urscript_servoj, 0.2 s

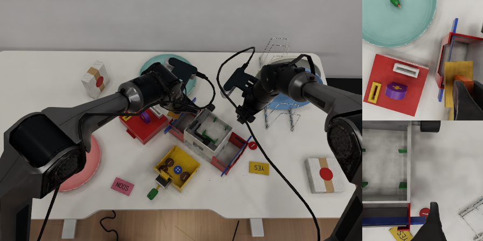R joints 13 114 -71 3 38 -43, 392 -205 133, 16 6 -99, 79 -60 9, 55. L joints -41 124 -93 9 45 -19, 390 -4 160, 28 -14 -95, -45 -89 0, 10. Camera -2 1 854, 44 -2 -90, -1 -100 2
servoj([0.2235, 1.9816, -1.2313, 0.0474, 0.6700, -0.7429]) # right
rq_move(114) # right
servoj([-0.7109, 2.1584, -1.6292, 0.1539, 0.7834, -0.3284]) # left
rq_move(230) # left

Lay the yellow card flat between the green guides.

servoj([0.2338, 1.9524, -1.1247, -0.0139, 0.6544, -0.8182]) # right
rq_move(112) # right
servoj([-0.7109, 2.1584, -1.6285, 0.1543, 0.7825, -0.3289]) # left
rq_move(255) # left
